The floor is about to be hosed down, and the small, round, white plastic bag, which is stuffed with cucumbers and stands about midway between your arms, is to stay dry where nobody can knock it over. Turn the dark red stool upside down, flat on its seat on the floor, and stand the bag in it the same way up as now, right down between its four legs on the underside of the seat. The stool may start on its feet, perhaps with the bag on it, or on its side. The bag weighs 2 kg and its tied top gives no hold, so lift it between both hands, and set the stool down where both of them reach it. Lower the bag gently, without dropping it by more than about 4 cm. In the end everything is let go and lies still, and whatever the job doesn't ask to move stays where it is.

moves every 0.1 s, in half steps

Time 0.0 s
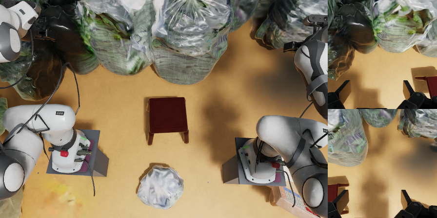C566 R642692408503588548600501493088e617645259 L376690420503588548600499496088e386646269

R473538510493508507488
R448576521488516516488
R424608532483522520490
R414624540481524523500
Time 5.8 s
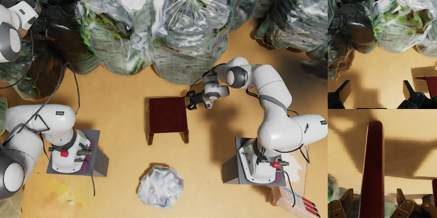C566 R539876434422563504505512401076e604724395 L376690420503588548600499496088e386646269

R492530513501502494460
R499522510501500494460e476516487
R503516506501500494460e479510491
R503512504501500494460
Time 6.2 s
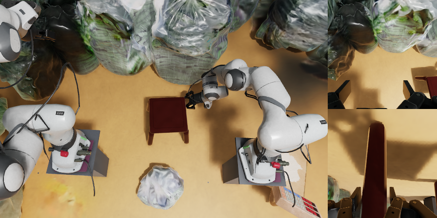C566 R538878435423563504504512401048e603727394 L376690420503588548600499496088e386646269

R498510502499500494460
R500508502499500494460
R500508502499500494460
R500508502499500494460
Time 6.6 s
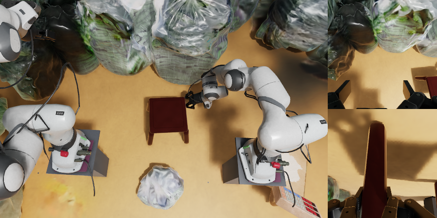C566 R538878435423564504504512401041e602726394 L376690420503588548600499496088e386646269

R500508502499500496460
R500508502
R500508502
R500508502
R500508502
R510476501502500482490
R520444501502500469490
R536414501502500457490
R550384499502500451490
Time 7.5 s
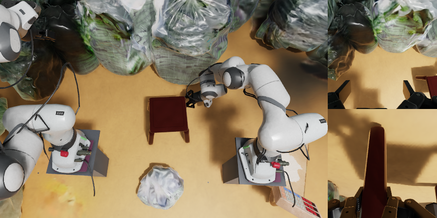C566 R539875436431572506504512401041e598720395 L376690420503588548600499496088e386646269

R580364495501498449490
R605358488501498447490
R629360481499498448490
R640366476499498448490
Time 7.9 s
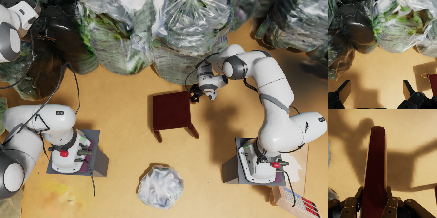C566 R551860439450586508507513401042e594699396 L376690420503588548600499496088e386646269

R641368471499498450490
R639370470499496450490
R591382468498496456490
R542394468499496460490
